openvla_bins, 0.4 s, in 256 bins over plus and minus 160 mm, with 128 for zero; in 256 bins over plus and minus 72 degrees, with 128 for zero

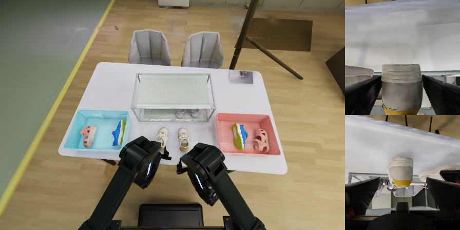R 89 240 769, -20 -41 89, -97 21 -12, 82. L -76 192 832, 19 -46 87, -97 -20 10, 59. Camera 859, 0 -45 -89

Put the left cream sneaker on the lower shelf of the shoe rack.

129 129 128 128 129 128 255 124 64 151 128 121 114 59
